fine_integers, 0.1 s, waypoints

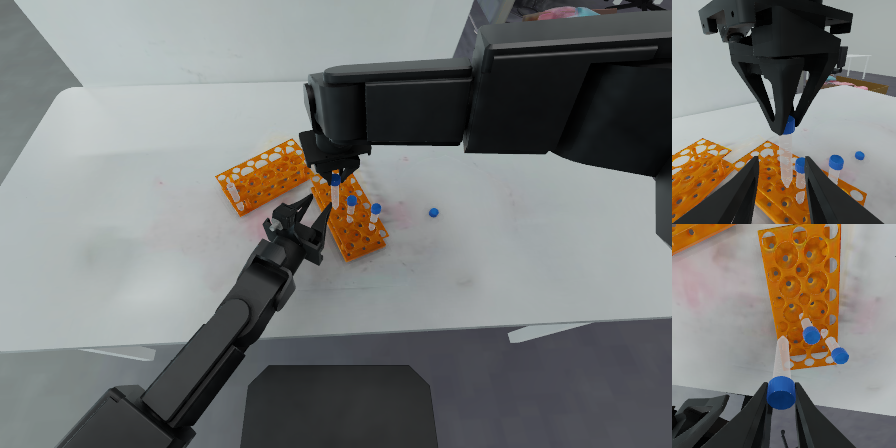R 558 21 196, -1 -1 -100, 26 -96 1, 20. L 509 49 182, 89 -46 0, -46 -89 -1, 36. Base. Camera 221 24 623, 49 -1 -87, 0 -100 1
55781,2083,19645,31012,4138,-159,2007,50910,4946,18175,19548,-4861,19561,3555,0,0,0

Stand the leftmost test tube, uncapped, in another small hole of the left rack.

56150,2019,21551,31254,3970,51,0,51449,4653,18047,19515,-4883,19578,3726,-24,-3,-1
